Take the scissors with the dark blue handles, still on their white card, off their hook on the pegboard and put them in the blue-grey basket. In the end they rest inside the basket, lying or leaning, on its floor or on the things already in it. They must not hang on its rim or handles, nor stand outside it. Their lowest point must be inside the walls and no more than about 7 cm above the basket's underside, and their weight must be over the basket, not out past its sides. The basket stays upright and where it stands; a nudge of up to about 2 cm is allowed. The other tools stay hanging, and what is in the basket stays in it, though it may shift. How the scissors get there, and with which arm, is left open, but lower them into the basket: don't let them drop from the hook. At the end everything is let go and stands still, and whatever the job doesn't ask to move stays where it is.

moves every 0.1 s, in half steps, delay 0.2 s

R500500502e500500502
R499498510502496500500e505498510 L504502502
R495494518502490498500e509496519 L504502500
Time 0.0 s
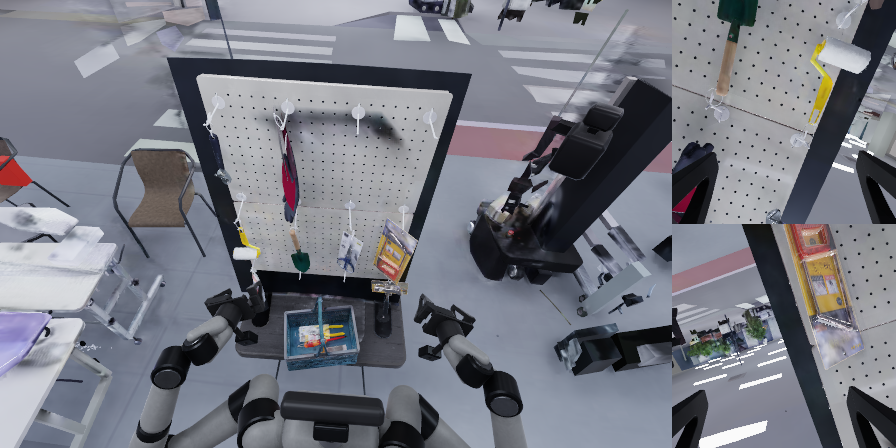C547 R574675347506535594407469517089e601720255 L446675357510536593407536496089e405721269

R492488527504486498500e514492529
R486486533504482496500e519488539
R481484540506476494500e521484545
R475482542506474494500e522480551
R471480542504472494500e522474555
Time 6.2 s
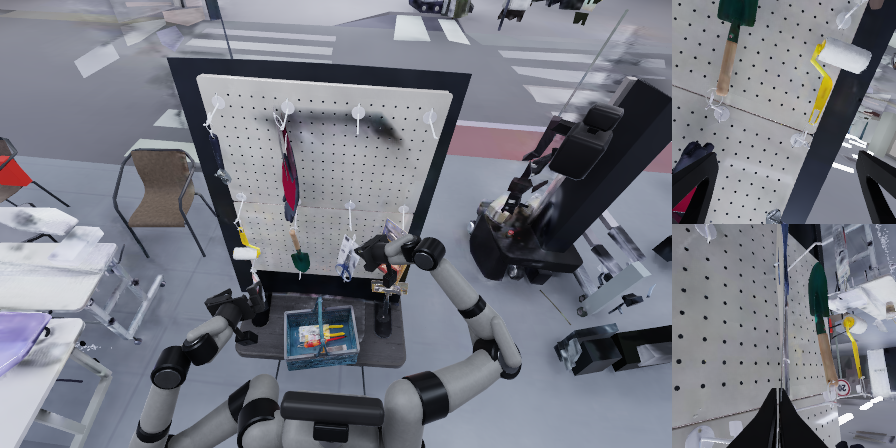C547 R522677387444562555428495431002e601673308 L446675357510536593407536496089e405721269

R516604473483534493499
R515608483483534493499
R513610491483534493499
R509610491484534495499
R506608494484534495499
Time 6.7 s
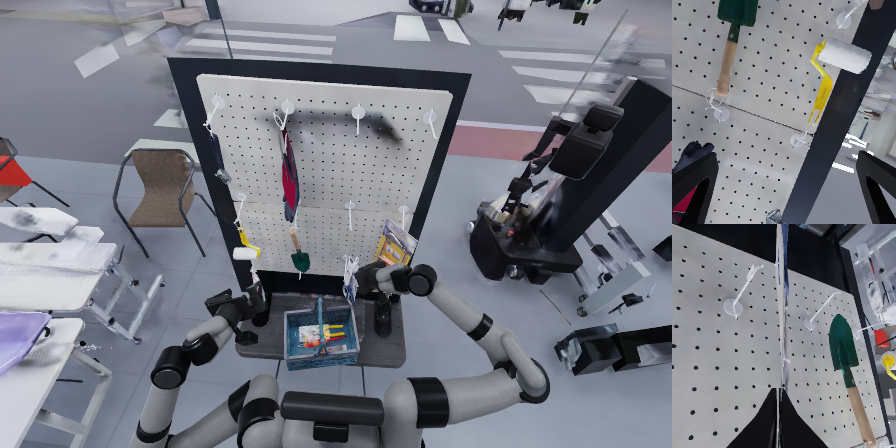C547 R525700381466572561410493458002e605669297 L446675357510536593407536496089e405721269

R503610492482532495499
R498612494486520507499
R494616494493510517499
R496612494493508519499e508546495
R497604492493506519499e504538496
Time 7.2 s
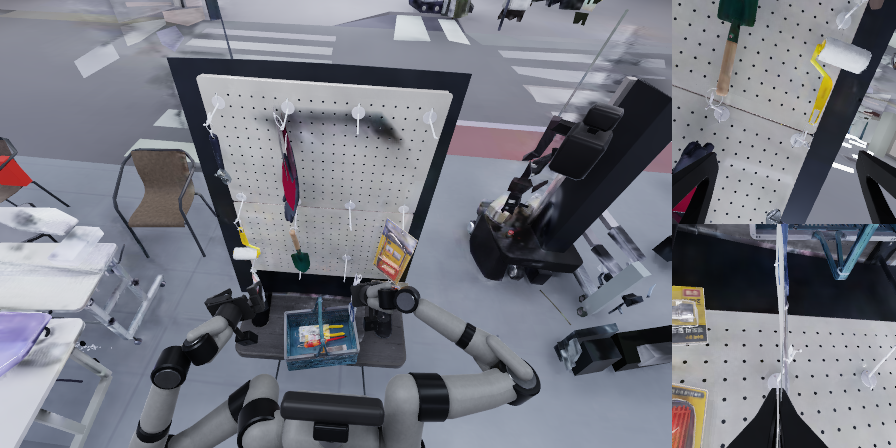C547 R528728383480578560402488483002e606679299 L446675357510536593407536496089e405721269

R498580502497504516499
R511578511497508512499
R504554500495504508499
R496522496
R494500500
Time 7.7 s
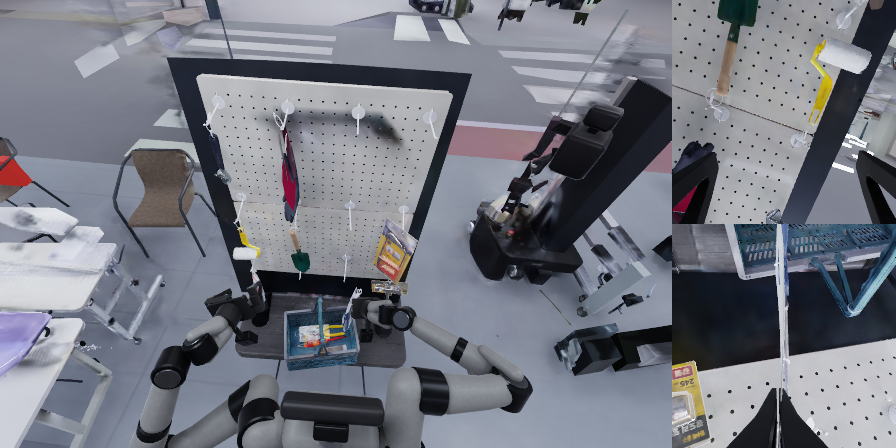C547 R529749382475578557403476490002e607688298 L446675357510536593407536496089e405721269

R496496502
R498496502
R498498502
hold
hold
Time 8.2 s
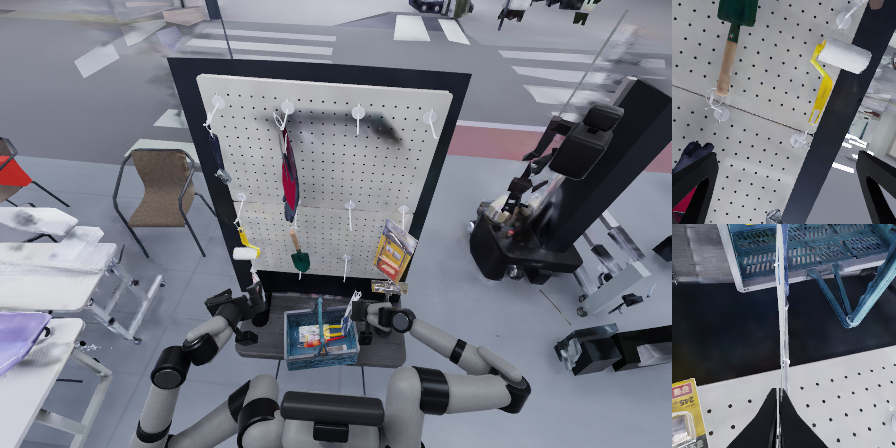C547 R528749381473578557404475489002e607690298 L446675357510536593407536496089e405721269

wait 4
R500538498506502502499
R498574494510502505499
R494606476507502510499
R494608476507504510499
R499600484509506507499
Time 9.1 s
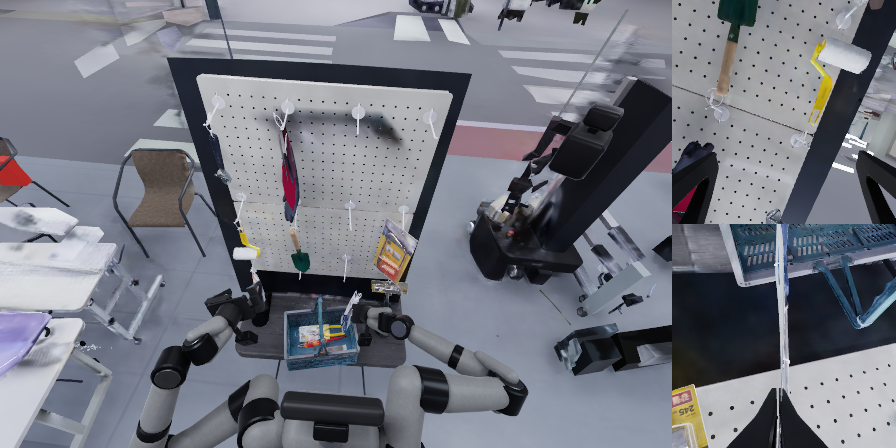C547 R528759382472571564404473488002e607696297 L446675357510536593407536496089e405721269

R495600482507504508499e488558495
R497594484503502508499e486550499
R501584492502500504499
R502562498
R500550496
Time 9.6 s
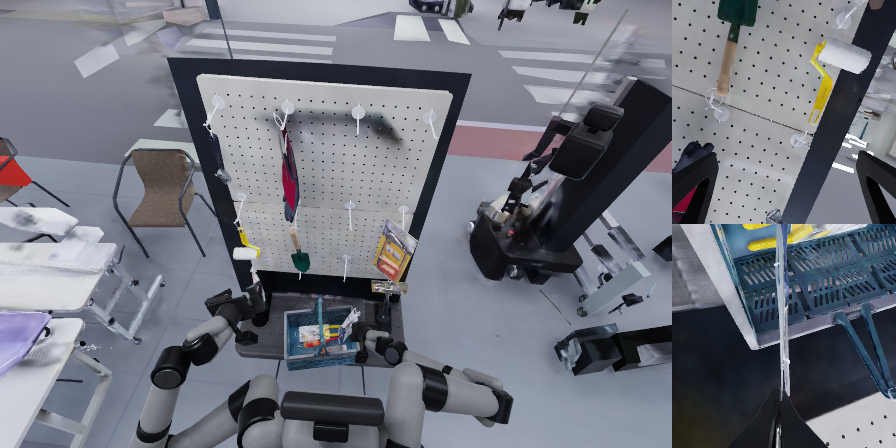C547 R529783380471566570405470489002e605710295 L446675357510536593407536496089e405721269

R500536496
R502528498
R500514498
R498508498
R498506496
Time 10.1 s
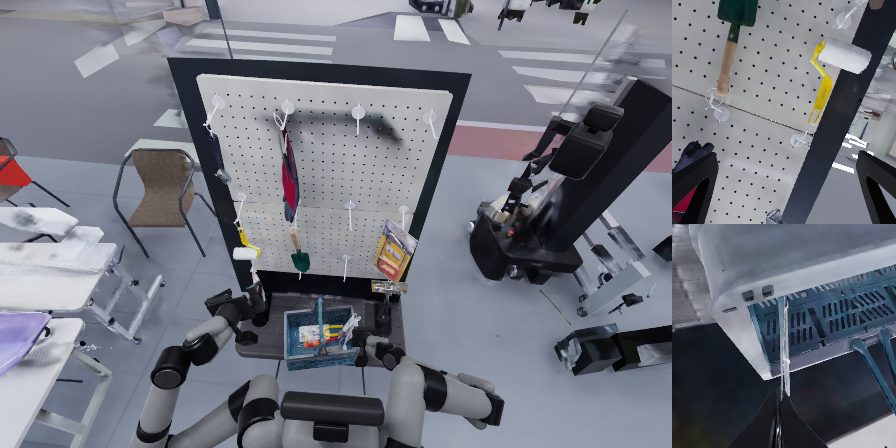C547 R530791380471565570405469489002e603716295 L446675357510536593407536496089e405721269

R500506494
R500506494
R500506494
R500506494
R500504494
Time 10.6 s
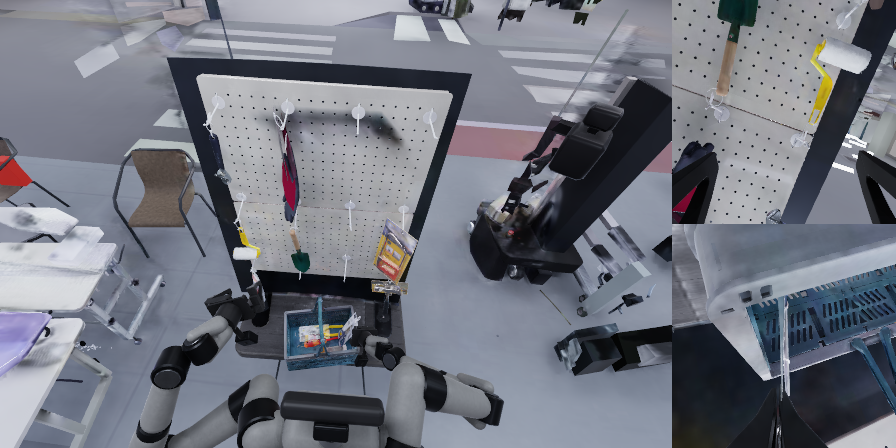C547 R530791380471565570406469489002e603716295 L446675357510536593407536496089e405721269

R500504496
R500502498
hold
R500502498500502500521
R500502498500500500521
R500500500500500500515
R502496504
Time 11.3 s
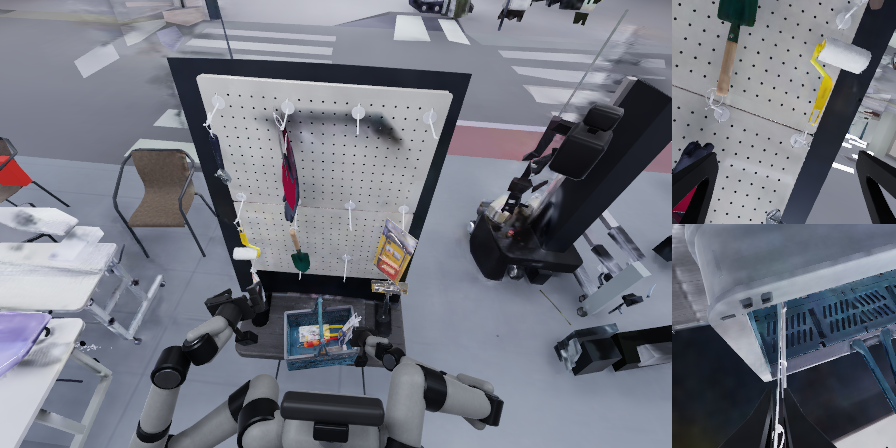C547 R529792379470565570406469489020e603716295 L446675357510536593407536496089e405721269

hold
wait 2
R505484488500500500509
R512472473500500500509
R514460467500500500505
R510454471
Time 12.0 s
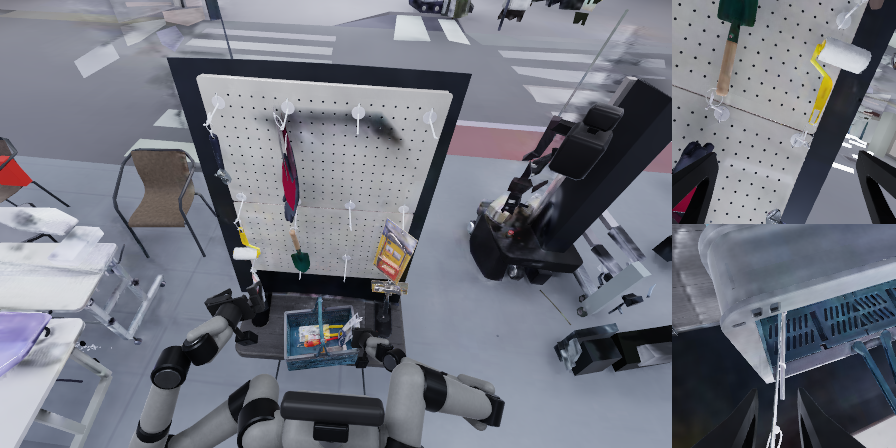C547 R531790377471566570405469489029e604714294 L446675357510536593407536496089e405721269

R508450473
R508450473
R508444475
R508440475
R506434475
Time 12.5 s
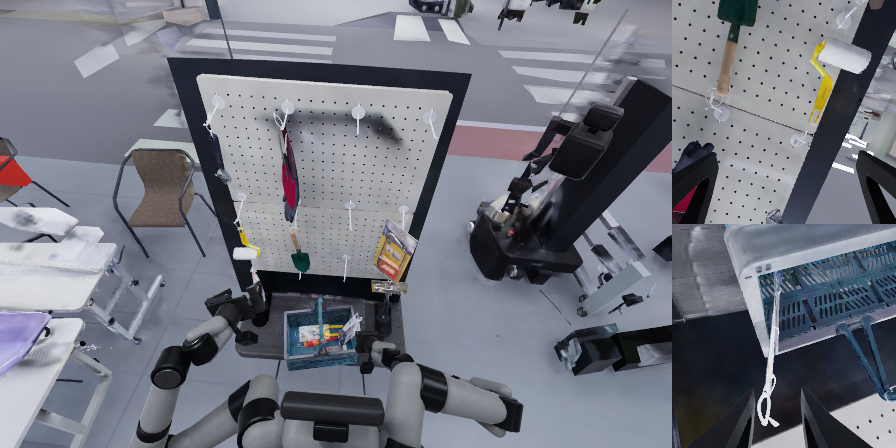C547 R534779370471566569405470489030e608702289 L446675357510536593407536496089e405721269

R506432473
R503456484e499446490
R500482496e496474500
R501492508
R505498508
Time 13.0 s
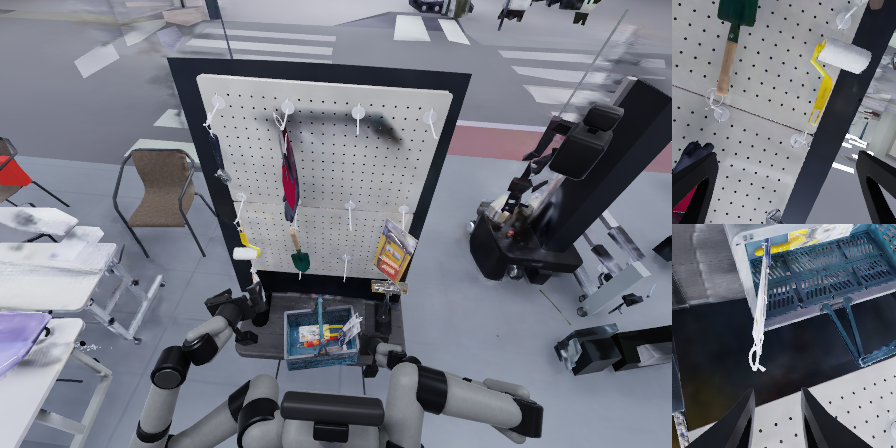C547 R534768364470566569406469489030e609690285 L446675357510536593407536496089e405721269

R504500504
R504500504
R502500504
hold
hold
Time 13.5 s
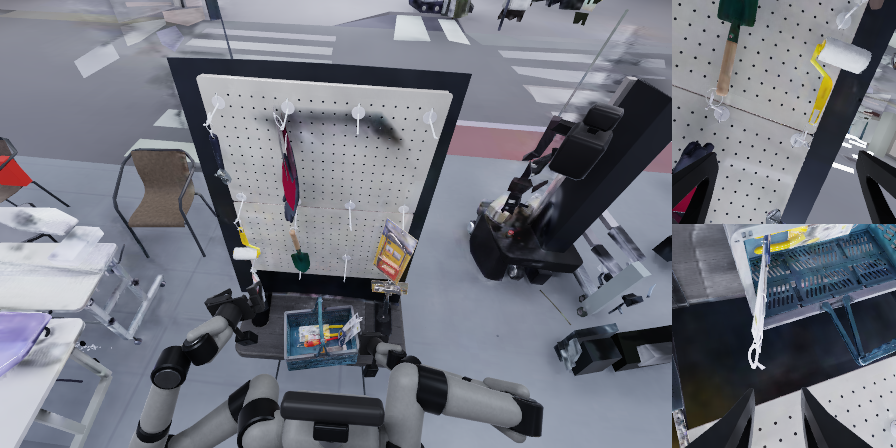C547 R534768364471566569405469489030e609689286 L446675357510536593407536496089e405721269

hold
hold
hold
hold
hold
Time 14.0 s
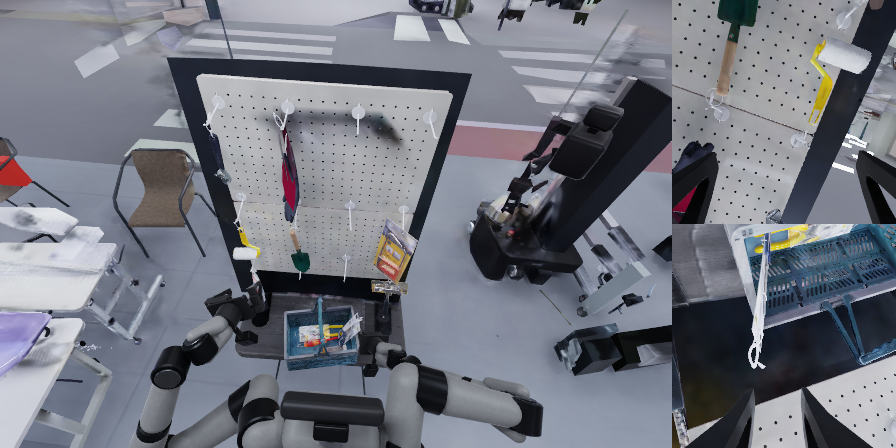C547 R534768365471566569405469489030e609689286 L446675357510536593407536496089e405721269

hold
hold
hold
hold
hold
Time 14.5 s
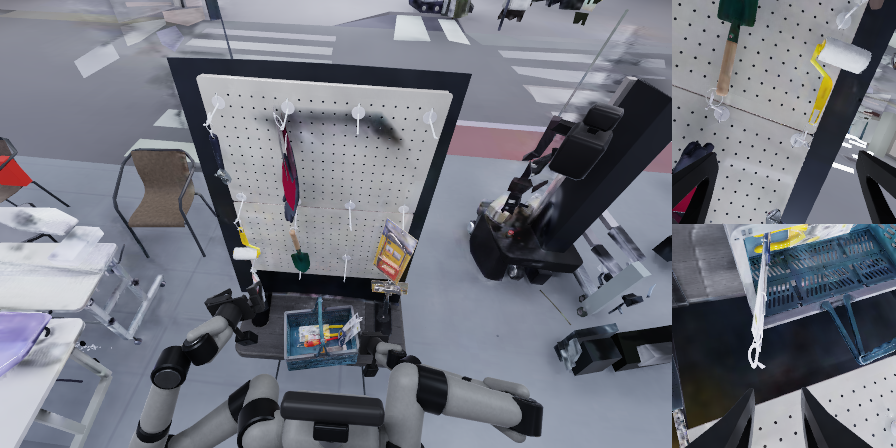C547 R534768365471566570406469489030e609689286 L446675357510536593407536496089e405721269

hold
hold
hold
hold
hold
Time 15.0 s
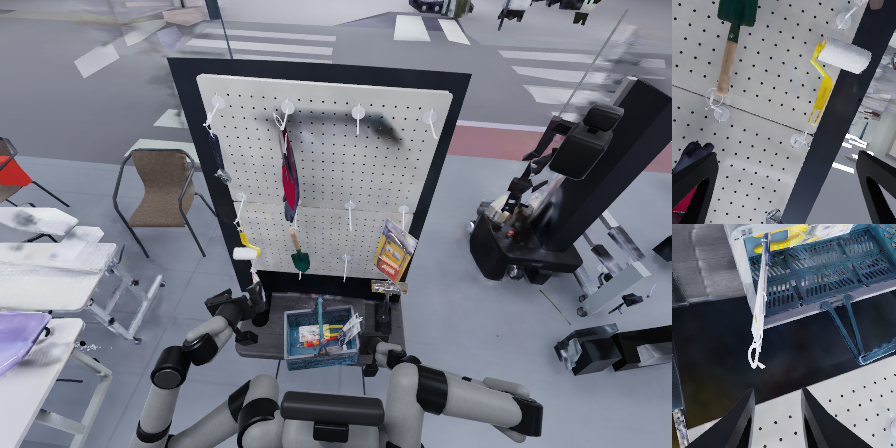C547 R534768365471566570406469489030e609689286 L446675357510536593407536496089e405721269

done
